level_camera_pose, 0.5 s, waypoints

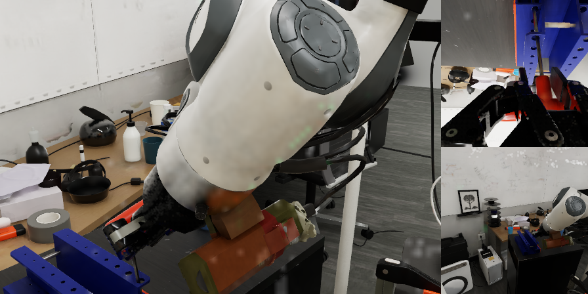R -93 289 475, -45 74 51, -70 6 -71, 32. Camera 674, 0 34 94, 100 0 0
R477572369455574551430506429032

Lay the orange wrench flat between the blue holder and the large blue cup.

R475574369456575549430506428000
